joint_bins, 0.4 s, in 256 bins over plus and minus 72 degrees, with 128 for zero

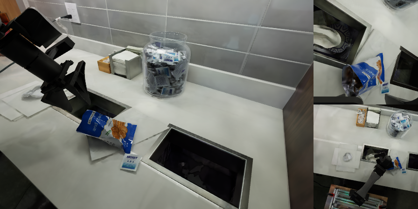R joints -24 88 85 -53 1 -56, 326 -189 136, 50 -25 -83, 39 -79 47, 74. Camera 165 -571 410, 66 44 -60, 57 -82 3

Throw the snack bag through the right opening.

127 137 121 144 130 123 255
